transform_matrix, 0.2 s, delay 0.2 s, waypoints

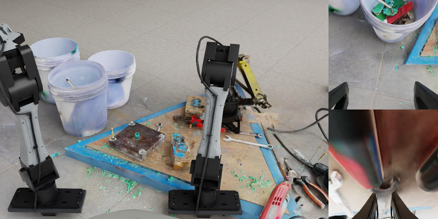R 343 -372 14, -9 -40 -91, 98 -19 -2, 17. L 261 359 292, 50 -24 -83, -42 -91 1, 73. Camera -747 -125 835, 83 1 -56, 2 -100 0
right matrix: 0.163 0.983 -0.090 0.343 0.897 -0.186 -0.401 -0.372 -0.410 -0.016 -0.912 0.014; gripper: 0.017
left matrix: 0.758 -0.423 0.496 0.261 -0.346 -0.906 -0.244 0.359 0.552 0.014 -0.833 0.292; gripper: 0.073

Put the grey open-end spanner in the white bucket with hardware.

right matrix: 0.156 0.984 -0.087 0.343 0.902 -0.178 -0.394 -0.362 -0.403 -0.017 -0.915 0.059; gripper: 0.001
left matrix: 0.763 -0.423 0.489 0.261 -0.348 -0.906 -0.240 0.358 0.545 0.013 -0.838 0.292; gripper: 0.074
